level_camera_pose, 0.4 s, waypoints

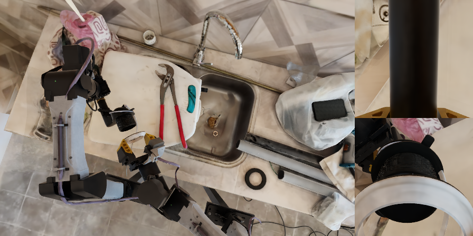R -138 614 7, -47 16 87, 72 65 26, 76. L -288 647 179, -20 96 18, 90 10 43, 27. Camera 858, 0 99 13, 100 0 0
R465654252453516587572565526076 L428662295480596518590510543027

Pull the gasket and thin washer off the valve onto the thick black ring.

R493661242463546581578562500071 L437662293480596521593512534000
